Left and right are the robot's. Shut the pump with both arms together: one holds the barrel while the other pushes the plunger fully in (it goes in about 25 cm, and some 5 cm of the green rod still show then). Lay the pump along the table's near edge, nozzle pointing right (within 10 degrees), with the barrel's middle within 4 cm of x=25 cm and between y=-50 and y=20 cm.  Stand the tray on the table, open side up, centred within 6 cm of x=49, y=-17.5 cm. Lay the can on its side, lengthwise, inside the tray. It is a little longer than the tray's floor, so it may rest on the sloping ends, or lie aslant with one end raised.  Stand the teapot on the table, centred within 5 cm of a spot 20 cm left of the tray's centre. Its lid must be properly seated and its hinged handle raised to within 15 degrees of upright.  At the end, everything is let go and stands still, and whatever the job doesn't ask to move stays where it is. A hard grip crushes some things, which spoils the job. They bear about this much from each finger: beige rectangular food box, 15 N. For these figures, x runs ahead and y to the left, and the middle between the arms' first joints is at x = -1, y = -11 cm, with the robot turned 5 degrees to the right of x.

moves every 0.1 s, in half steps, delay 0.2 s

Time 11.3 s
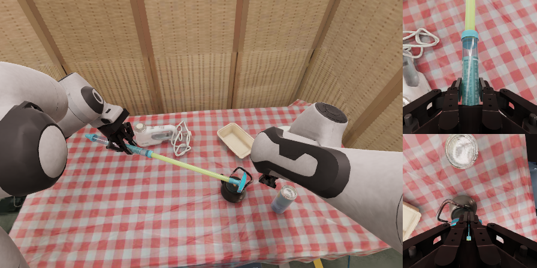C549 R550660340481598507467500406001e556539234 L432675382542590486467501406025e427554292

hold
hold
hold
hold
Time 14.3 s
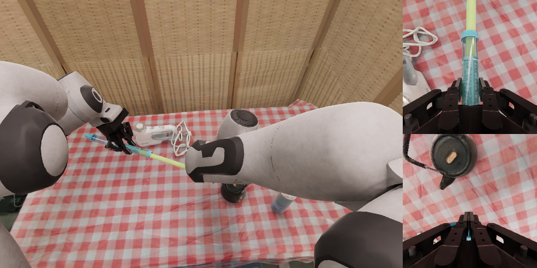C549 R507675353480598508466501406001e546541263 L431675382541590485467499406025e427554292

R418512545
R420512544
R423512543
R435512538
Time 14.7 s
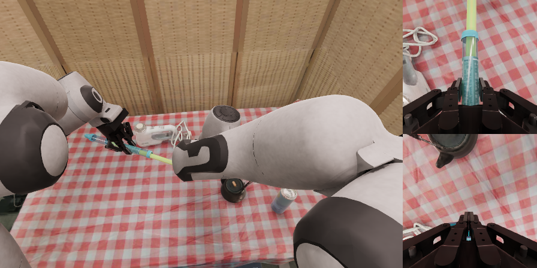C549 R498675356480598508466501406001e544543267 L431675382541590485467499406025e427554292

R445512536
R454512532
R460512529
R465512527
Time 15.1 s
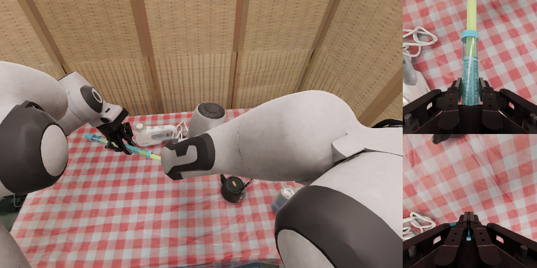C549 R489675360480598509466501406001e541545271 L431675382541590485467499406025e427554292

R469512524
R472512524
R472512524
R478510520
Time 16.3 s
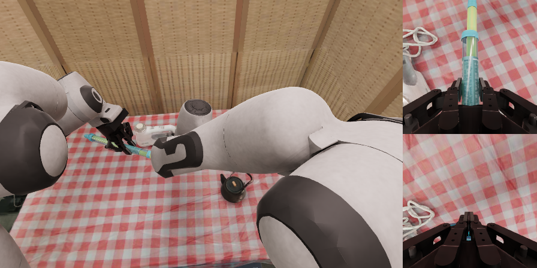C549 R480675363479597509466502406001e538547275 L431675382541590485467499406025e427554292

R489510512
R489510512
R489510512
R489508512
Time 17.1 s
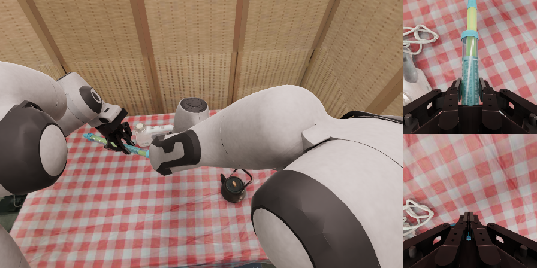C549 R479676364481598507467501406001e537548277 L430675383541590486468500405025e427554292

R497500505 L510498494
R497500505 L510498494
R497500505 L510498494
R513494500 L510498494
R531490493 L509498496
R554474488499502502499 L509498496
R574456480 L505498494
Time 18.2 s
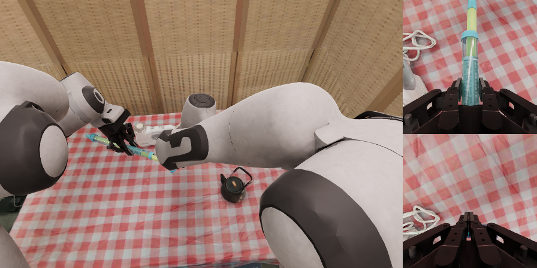C549 R484674366481598507465500406001e539547276 L433675381542589484466499406025e427554292

R614482485474510511524 L488496498504506502490
R608490492471512512515 L493494487502514501490
R597490497473512513507 L498492478502518501490
R593492504472512515500 L502488462499526502490
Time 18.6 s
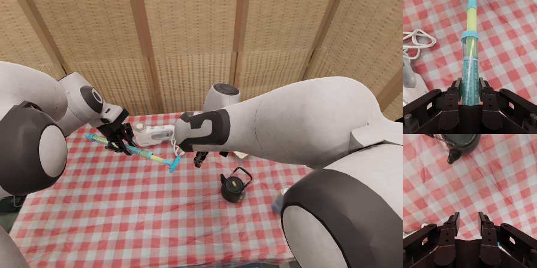C549 R499670365480598498461490409029e544545273 L432674381542590484466499406025e427554292

R588494508472512515500 L501484451499532502490
R585498511472512515500 L503482447500536504490
R586502513471512516500 L507482445500538504490
R586504513471512516500 L507482443500540504490
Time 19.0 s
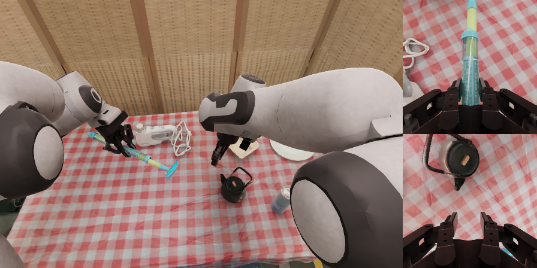C549 R516669366475596484453474416036e548546276 L432673377541589480454501411025e427553290

R580504515471512516500 L509482444500538504490
R582510516471512516500 L509482444500540504490
R581516518470514518500 L507484443500542504490
R574520519472512519500 L508484446500540504490
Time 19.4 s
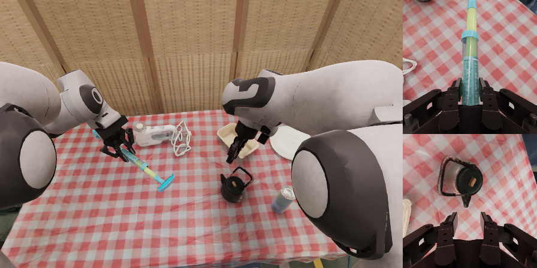C549 R530669367470591472448460425036e552549282 L433670369536589473439501421025e428550286

R574528519472514519500 L509484444500542504490
R573534520472514519500 L512484439501544503490
R556528518479510518500 L511486449501538503490
R544524519483508516500 L515488445500542504490
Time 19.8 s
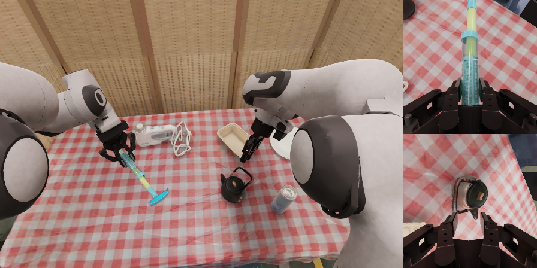C549 R543672369463585461444447436036e556555292 L435667362530589467424501435025e428548281

R535518516485506515500 L517488441500546504490
R519506512491504513500 L526490437500552504490
R507498508496504512500 L534492435502556505490
R499492506499502511500 L542494436502558505490
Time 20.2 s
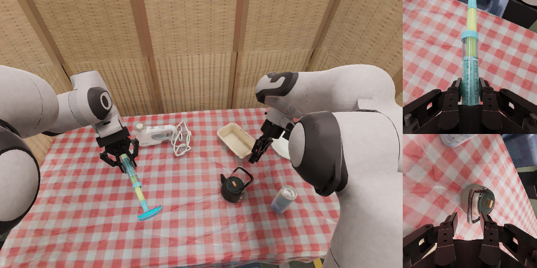C549 R551677371459579455444439445036e560562300 L437666354523589461412502452025e429545277

R495488502502502510500 L548496439503558504490
R496488500502502510500 L549496445503558504490
R494488499502502510500 L549498449503558504490
R497490496501502507500 L551498455503558504490
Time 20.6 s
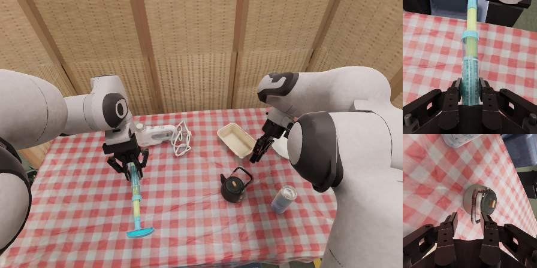C549 R552678372458578454444438446036e561564302 L444665346513589457403502475025e431543272

R502492496 L554498458503558504490
R502496496 L554500461503558504490
R501496498 L555500464504558505490
L554504465504558505490
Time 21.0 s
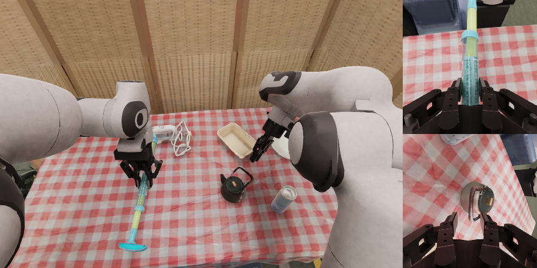C549 R552677372455577454445436447036e561564302 L454665337499589455400502507025e434542267

R499498497 L552508466504558505490
L551516468504558505490
L547522471505558503490
L546528472506558501490
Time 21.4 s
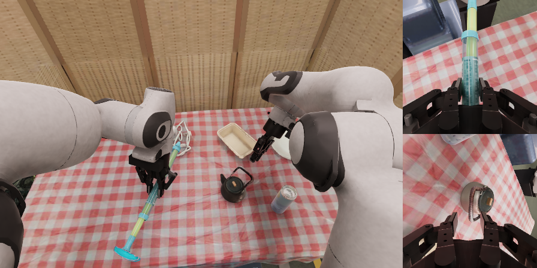C549 R552677372454576455446435446036e562564302 L464665331486589457406502534025e437541265

L548534473506558501490
L546538472507558499490
L546542472507558499490
L546548472507558499490
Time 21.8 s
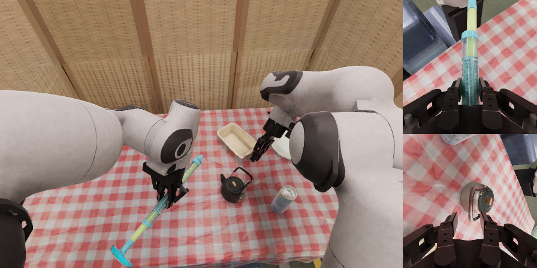C549 R552677372454576455446436446036e562564301 L471668324474589462419502559025e440541263

L546550472507558499490
L545554474505560498490
L547558475504560500490
L548562478504560500490
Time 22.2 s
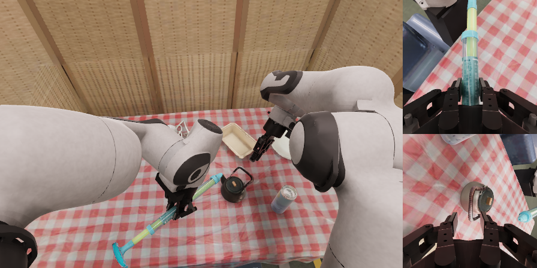C549 R552677372454576455446436446036e562564301 L477674318465589471439502579025e442541262

L547562480503556499490
L538550488504542497490
L532546494502536496490
L528542499502534496490
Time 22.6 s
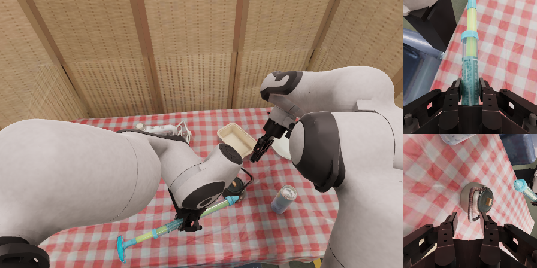C549 R552677372454576455446435446036e562564301 L483680312458589483463501593025e445542262

L526540502502532496490
L527540501504528497490
L524534501504522497490
L523532503502520496490
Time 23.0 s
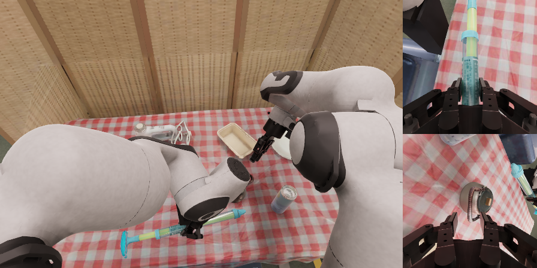C549 R552677372454576455446435446036e562564301 L485685310456589489477501597025e447543264

L520532504502518496490
L520532506502518496490
L520534506502520496490
L520530506502516496490
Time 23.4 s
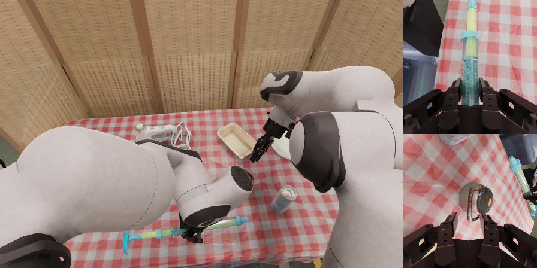C549 R551677372454576454446435446036e561564301 L485687310455589492484501599025e449544265

L520526506502512496490
L520520506502508496490
L520516506502508496490
L520514506502506496490
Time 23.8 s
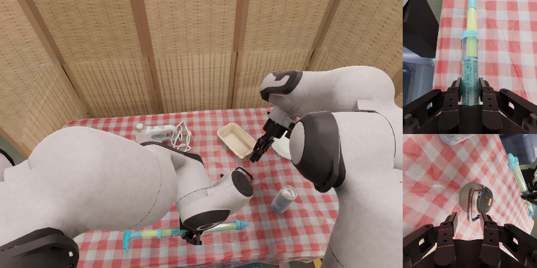C549 R551677372454576454446435446036e561564301 L485690310455589495490501600025e450544266

L520514506502506496490
L518514505
L513510505
L509506505
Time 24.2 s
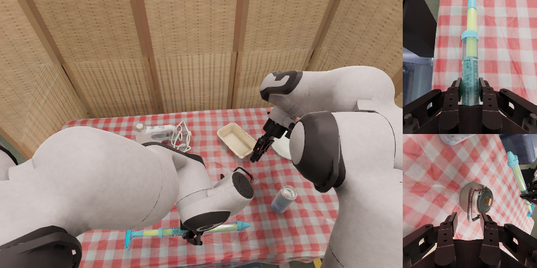C549 R552677372454576455446435446036e561564301 L487690310456590496493501600025e450544267

L506502505
L504500505
hold
hold
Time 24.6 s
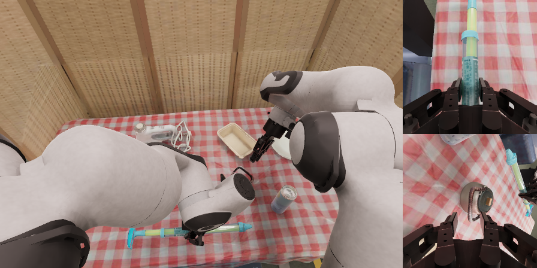C549 R552677372454576455446436446036e561564301 L488692310456590496494501600025e451545268

hold
L496498498
L496498498
L496498498
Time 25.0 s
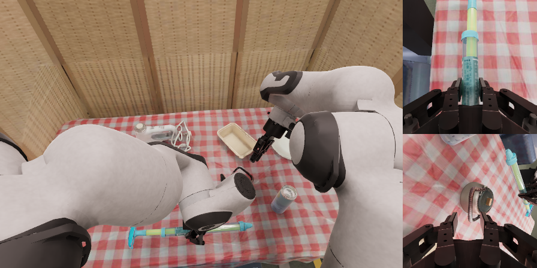C549 R552677372454577455446436446036e561564301 L488692311456590497494501600025e451545268

L496498498
L496498498
L496498498
L496498498
L496498498
L496498498
L496498498
L496498498
L496498498
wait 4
R491512491 L500514500
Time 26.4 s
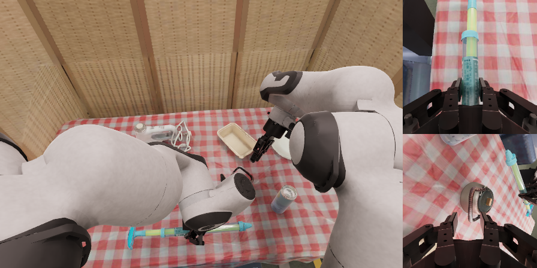C549 R552677372454577455445436446036e561564301 L488692310456590496493501600025e451545268

R484524483 L500530500
R476538474 L500544500
R469546468 L504558500
R466546466 L509558500
R465544468 L510556503
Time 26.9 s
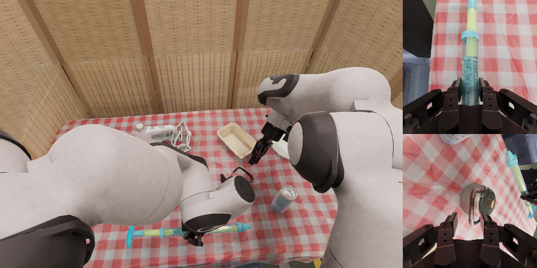C549 R550680370455577454445436446036e561564301 L487694310454589498494500600025e452546270

R467536473 L511548506
R470528480503500506500 L513540509
R475520487503502506500 L515530510
R477514492504502509500 L517524511
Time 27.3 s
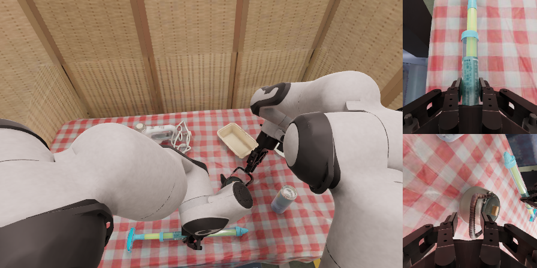C549 R547687365457577453444437447036e559564301 L486699309454589497494500600025e454548273

R481508497504502509500 L517518511
R484502501504502509500 L515516510
R485496503505500507494 L515516510501500494528
R485492503506500505494 L513516509501500494528
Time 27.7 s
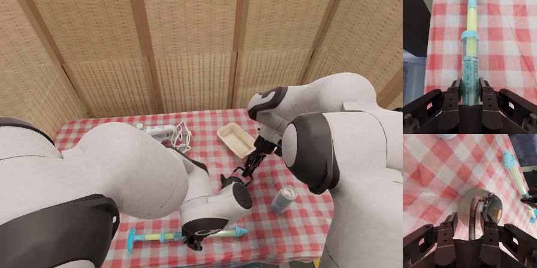C549 R545690363457578453444437447036e558564301 L486701309454589497494500600025e455549275

R484484501511500501486 L510514507500498496528
R483476498514500499490 L507512504499498497520e500508518
R480464492518500491492 L512490502500500500511e493500505
R480456487523500487500 L520470501
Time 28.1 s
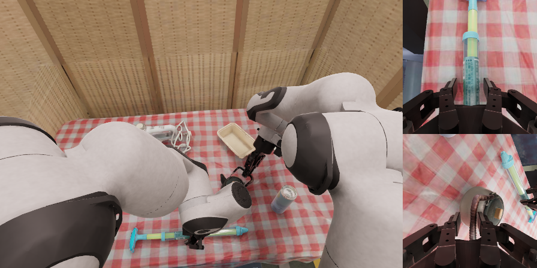C549 R545691363458579455443439445024e558563300 L487702310456590497493500600046e455549276

R479454480523500483500 L516438504501494498531
R483454473522500480500 L505410507503490499533
R484460471518502482500 L495400504502488501529
R485464467517502484500 L462402507503482499521
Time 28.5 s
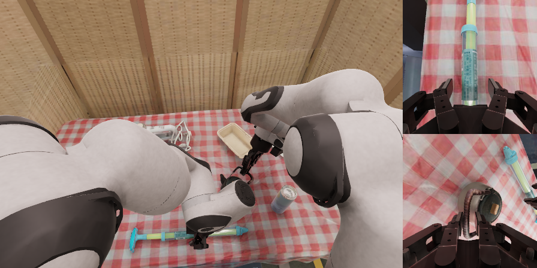C549 R542687364464586464439449439020e555557294 L491700311458591497492499600060e454549276

R485468467517502484500 L434410506502476496513
R487472468517502484500 L414424504503472495500
R484474467518500482500 L395432501504470493500
R482474466518500482500 L390438499504470493500
